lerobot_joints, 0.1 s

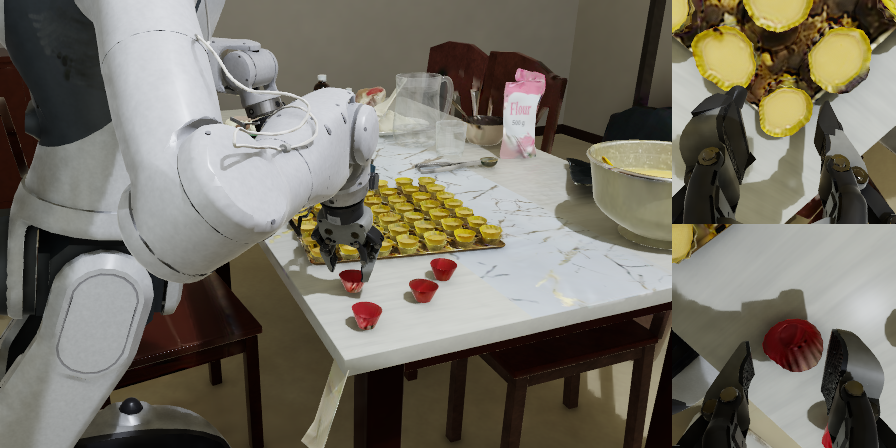R joints -78 -39 50 -126 -52 1 71, 275 -145 36, 21 28 -94, 79 -62 -1, 51. L joints 97 -41 -81 -117 48 -26 -65, 296 272 42, 21 -27 -94, -79 -62 0, 44. Camera -46 -941 450, 32 87 -37, 94 -35 0
{"right_j1.pos": -78.4, "right_j2.pos": -39.5, "right_j3.pos": 50.1, "right_j4.pos": -125.9, "right_j5.pos": -52.4, "right_j6.pos": 1.0, "right_j7.pos": 71.1, "right_grip.pos": 42, "left_j1.pos": 97.4, "left_j2.pos": -40.8, "left_j3.pos": -81.0, "left_j4.pos": -117.5, "left_j5.pos": 48.3, "left_j6.pos": -26.5, "left_j7.pos": -64.7, "left_grip.pos": 36}

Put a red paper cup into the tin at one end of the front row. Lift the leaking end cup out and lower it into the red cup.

{"right_j1.pos": -77.3, "right_j2.pos": -38.7, "right_j3.pos": 48.2, "right_j4.pos": -125.2, "right_j5.pos": -52.3, "right_j6.pos": 1.5, "right_j7.pos": 69.9, "right_grip.pos": 42, "left_j1.pos": 97.4, "left_j2.pos": -41.0, "left_j3.pos": -80.7, "left_j4.pos": -116.9, "left_j5.pos": 49.0, "left_j6.pos": -26.7, "left_j7.pos": -64.1, "left_grip.pos": 36}
